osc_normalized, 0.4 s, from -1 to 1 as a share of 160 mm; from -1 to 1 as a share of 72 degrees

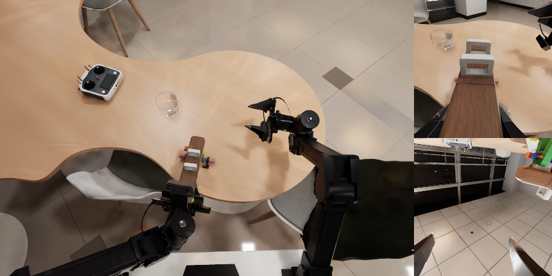R 504 -157 186, 23 97 6, -97 23 -1, 83. L 268 68 158, 91 -18 -37, -20 -98 -1, 52. Camera 48 6 877, 48 -1 -88, -3 -100 -1

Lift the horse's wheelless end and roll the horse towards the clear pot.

[0.000, 0.000, 0.000, 0.000, 0.000, 0.000, -0.91, 0.003, -0.136, 0.003, 0.001, 0.002, 0.123, -0.09]
